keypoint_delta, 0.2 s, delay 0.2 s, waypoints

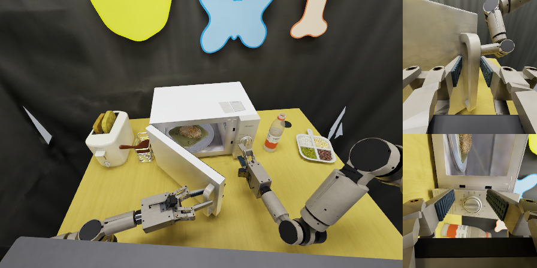R 147 537 432, -23 15 96, -5 -99 15, 55. L 5 498 230, 95 2 30, 30 0 -95, 31. Base. Head 3 45. Camera 673, -1 71 71, 100 2 0

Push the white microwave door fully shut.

R518509499511487510514477500 L520501508500500511490500517 B500500500 E499498
